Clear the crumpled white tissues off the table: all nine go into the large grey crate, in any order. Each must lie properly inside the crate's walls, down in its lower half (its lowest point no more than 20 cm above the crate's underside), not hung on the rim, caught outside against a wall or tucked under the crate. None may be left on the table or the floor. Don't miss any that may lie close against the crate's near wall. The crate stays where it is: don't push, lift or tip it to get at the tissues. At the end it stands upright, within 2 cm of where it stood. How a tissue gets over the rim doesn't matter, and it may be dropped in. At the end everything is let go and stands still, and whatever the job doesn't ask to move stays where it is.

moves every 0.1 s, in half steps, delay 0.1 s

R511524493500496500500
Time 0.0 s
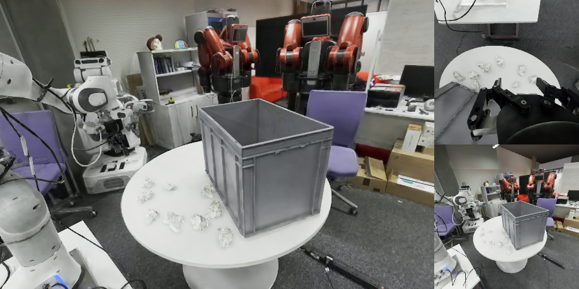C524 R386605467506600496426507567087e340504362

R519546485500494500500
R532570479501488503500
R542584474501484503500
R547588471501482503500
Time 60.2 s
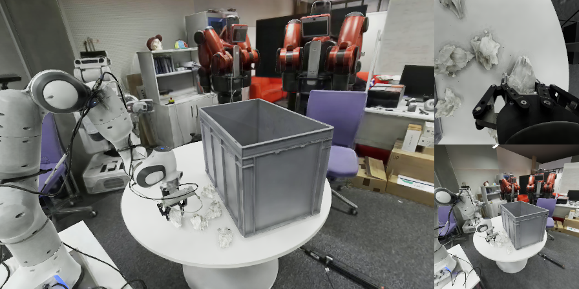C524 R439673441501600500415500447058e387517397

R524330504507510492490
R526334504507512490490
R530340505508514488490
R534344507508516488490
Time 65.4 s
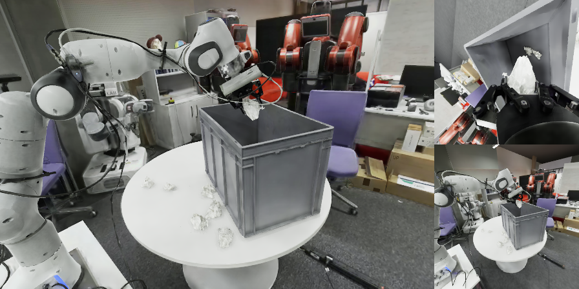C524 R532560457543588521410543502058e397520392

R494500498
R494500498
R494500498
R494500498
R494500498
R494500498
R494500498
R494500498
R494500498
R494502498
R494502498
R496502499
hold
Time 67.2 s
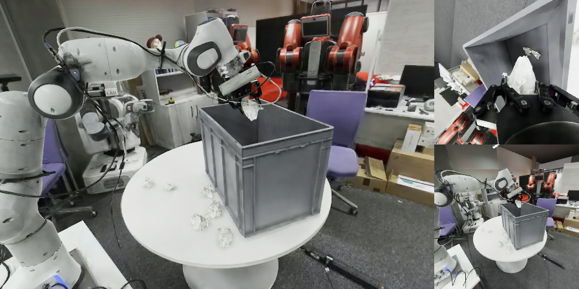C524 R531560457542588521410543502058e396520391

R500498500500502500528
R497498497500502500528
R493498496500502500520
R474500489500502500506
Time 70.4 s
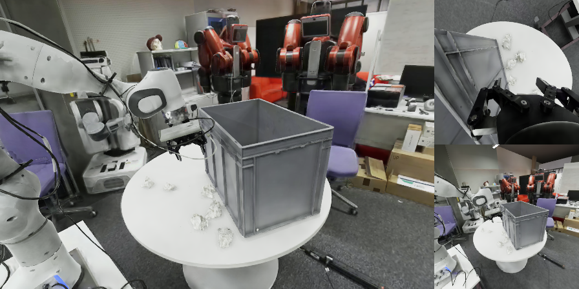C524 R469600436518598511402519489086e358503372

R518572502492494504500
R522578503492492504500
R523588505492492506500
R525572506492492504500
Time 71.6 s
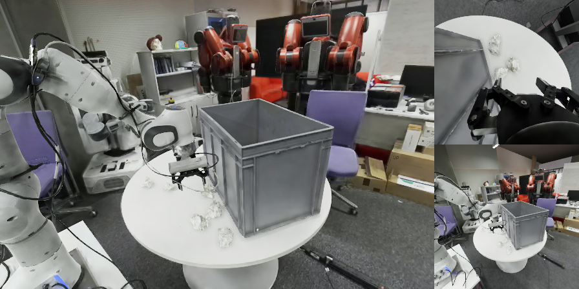C524 R465634434506600503402506482086e374507382

R524580510497494503500
R524584512499494504500
R524590512499494504500
R524578512499496504500
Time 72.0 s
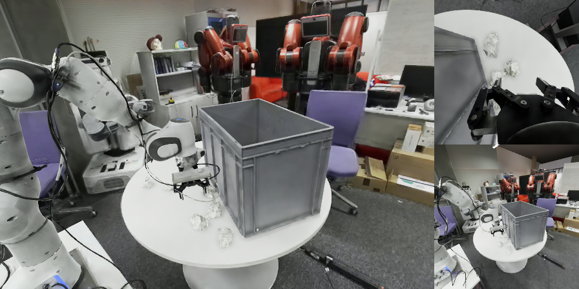C524 R465646433503600501402503480086e381510386

R525572514
R527562515
R530554518501496503500
R530546518
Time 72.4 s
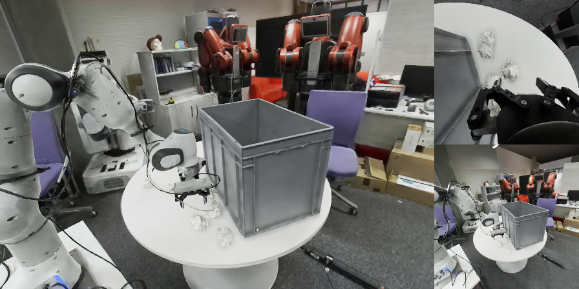C524 R464656433501600500402501479086e387514389

R530540518
R531536516
R529532516
R529530516
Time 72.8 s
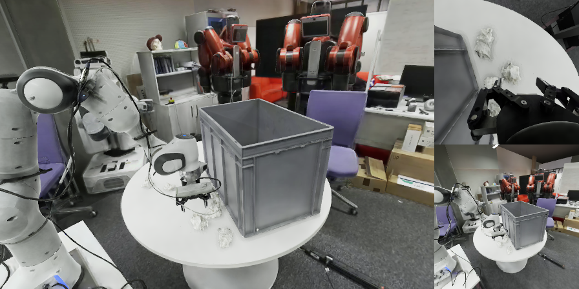C524 R464661433500600500402500479086e390516391

R529530516
R529530516
R529526516
R529520514
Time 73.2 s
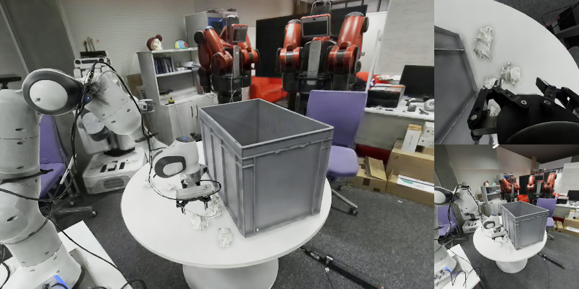C524 R464664433500600500402500479086e392517392

R529514514
R529512514
R527510513
R527510513
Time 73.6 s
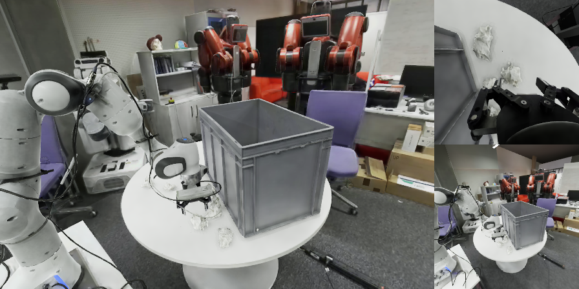C524 R464665433500600500402500479086e393518393

R524510512
R518510508
R510506503
R504502501
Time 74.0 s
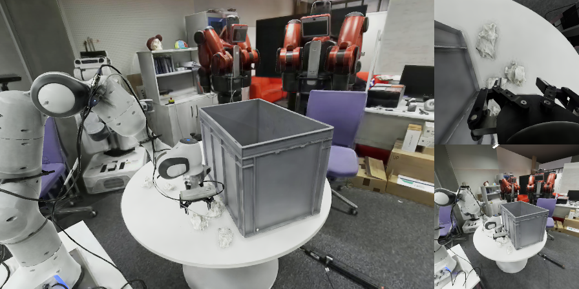C524 R467666435501600501402501478086e395519394

hold
R496496499
R496494499
R496494499
R496494499
R496494499
R496494499
R496494499
R496494499
R496494499
R496496499
R494496498
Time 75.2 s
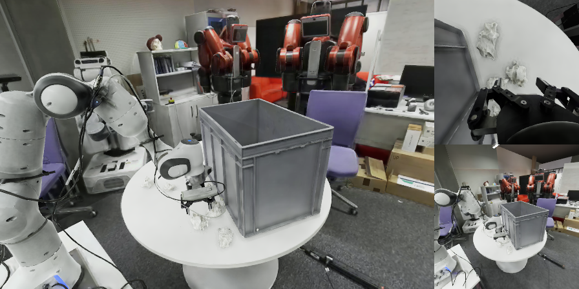C524 R468667435501600501402501478086e395520394

R495498496
R495498496
R495500496
R495500496
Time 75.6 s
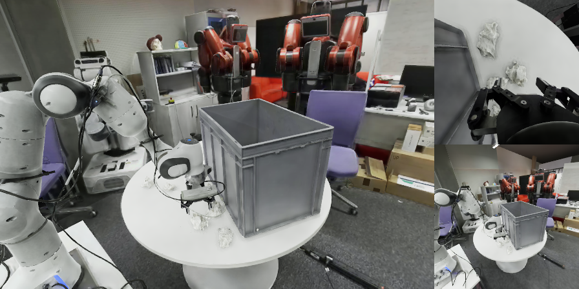C524 R468666435501600501403501478086e395520394

hold
hold
hold
hold
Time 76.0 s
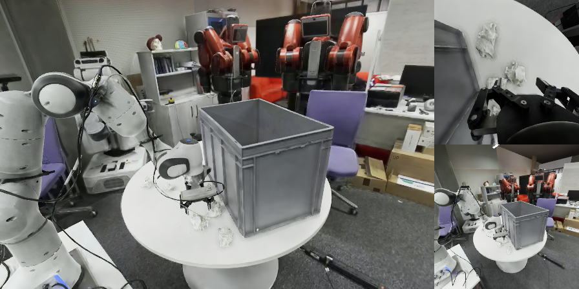C524 R467666435500600501402501478086e395520394

hold
R502508501
R502516501
R503524499
R503528499
R506534500
R508540502
R510544503
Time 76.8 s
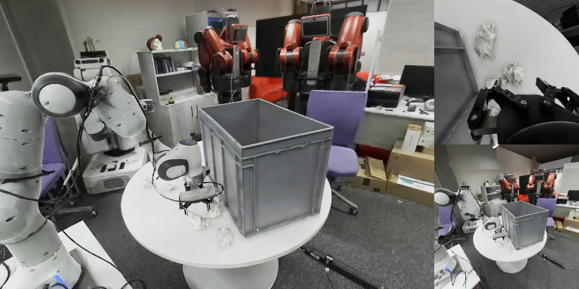C524 R466667434500600501402500478086e395520394

R511544504
R511546504
R511546506
R513548506
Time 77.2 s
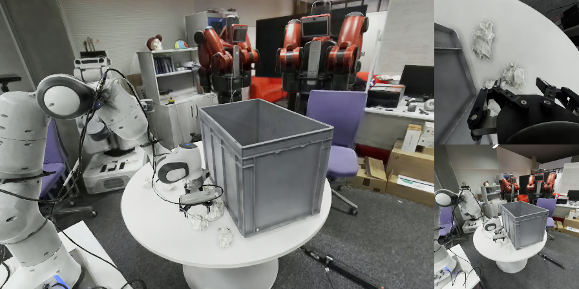C524 R466671434500600501402501478086e397521395

R513544506
R515546507
R515546507
R516548509
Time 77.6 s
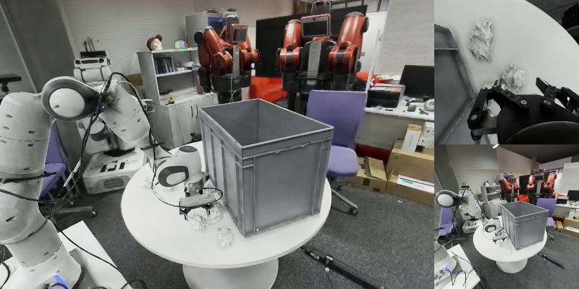C524 R465674433501600500402501478086e398523396

R516546509
R518544510
R520544511
R519542512
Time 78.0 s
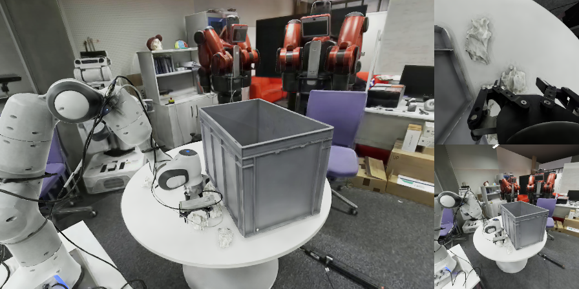C524 R465677433501600500402501478086e400525397

R519544512
R519542512
R517538512
R518532510
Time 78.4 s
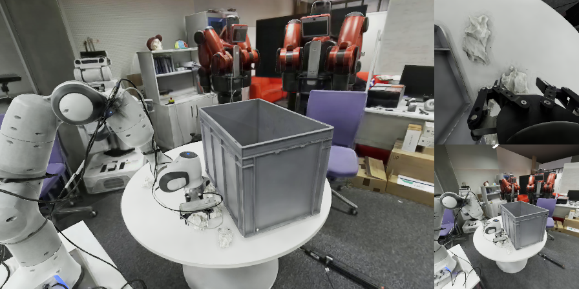C524 R465680433501600500402501478086e401526398

R518526510
R518524510
R518524510
R517524512
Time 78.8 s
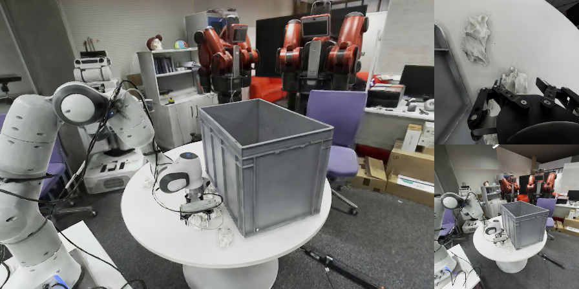C524 R465681433501600500402501478086e402527398

R516522509
R511518506
R507510504
R502502501
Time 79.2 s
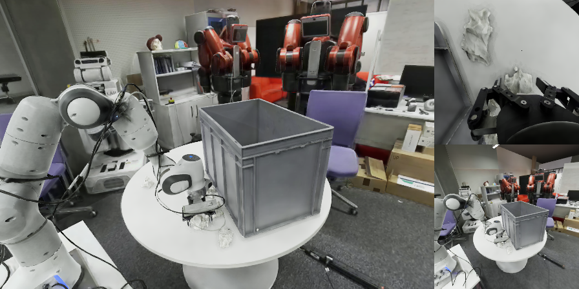C524 R467684434500600501402501478086e404529399

R500496500
R498492499
R496494499
R496494499
R497494497
R497494497
R497494497
R497494497
R497494497
R497494497
R497494497
R495496496
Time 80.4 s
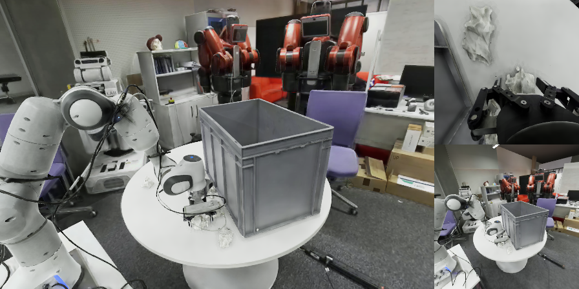C524 R468684435501600501402501478086e405530399

R493496496
R493498496
R495498496
hold
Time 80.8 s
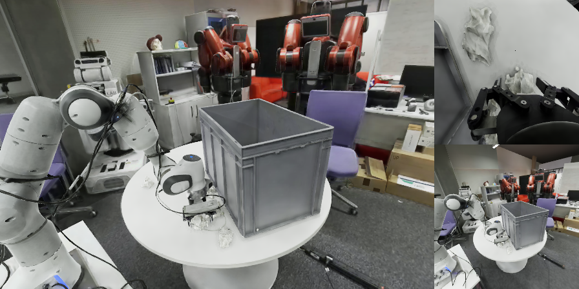C524 R468684435501600501402501478086e405530399

hold
hold
hold
R502502501497500501460
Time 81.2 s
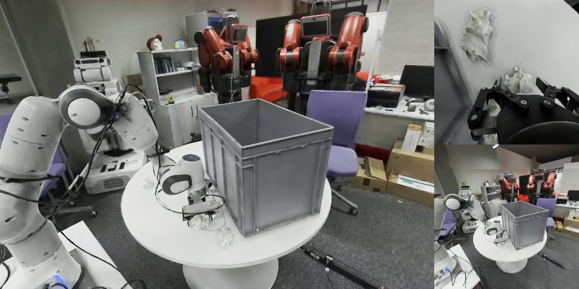C524 R467683434501600501402501478086e404529399

R502502501497500501460
R502502501497500501460
R502502501498500499460
R502500501498500499460
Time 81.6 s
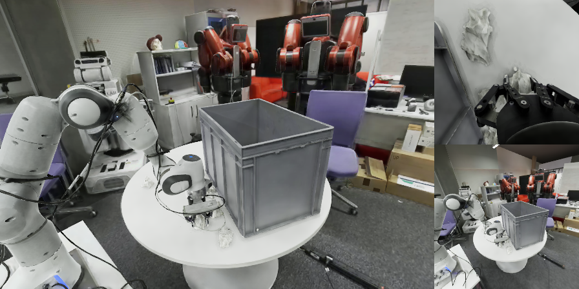C524 R467683434500600501402500478048e404529399

R502500501498500499460
R502500501498500499460
R504500501498500499460
R504500501
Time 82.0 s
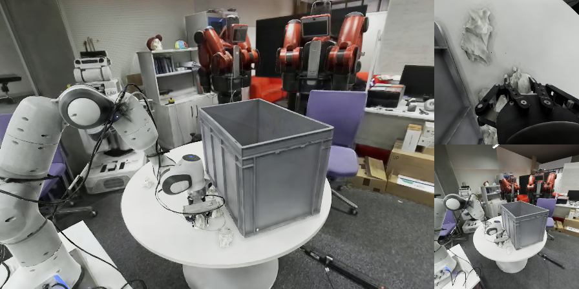C524 R467683434500600501403500478046e404529399

hold
hold
hold
hold
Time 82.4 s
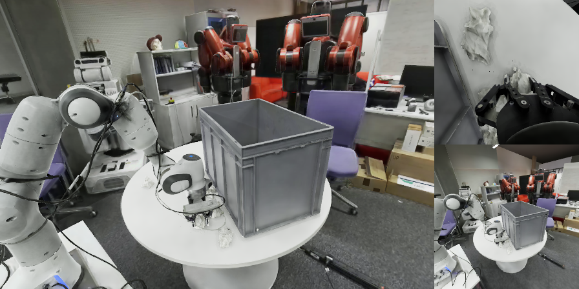C524 R467683435500600500403500477046e404529399

hold
hold
hold
hold
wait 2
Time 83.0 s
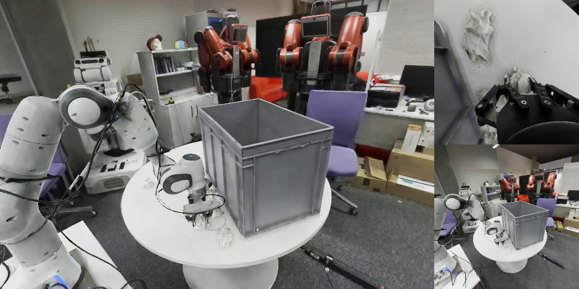C524 R467683434501600500402501478046e404529399

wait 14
R500478500
R500452500
R500412500502502501490
R498374499503504499490
R497342497504510495490
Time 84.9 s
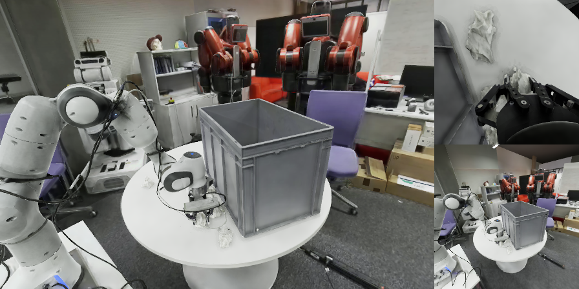C524 R468679435500600500402500478046e402527398

R494324494504514493490
R485322487505518491490
R480326483506520489490
R478332484507522490490
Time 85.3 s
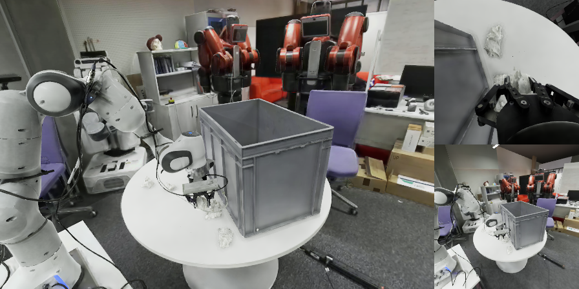C524 R472657437504600502401504485046e391517392

R477336486508524488490
R476338488510526489490
R478338489511528487490
R480340491513528487490
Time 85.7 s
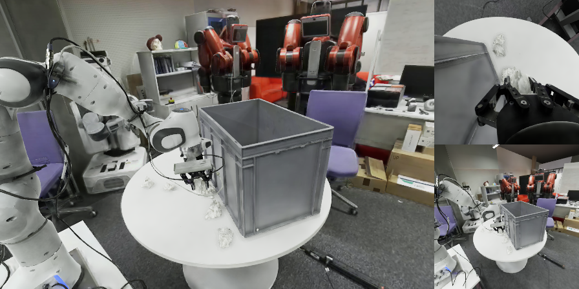C524 R473633437510599505401510499046e378509384

R480342491513530485490
R483342493515530486490
R487344496515530486490
R496344499515530486490
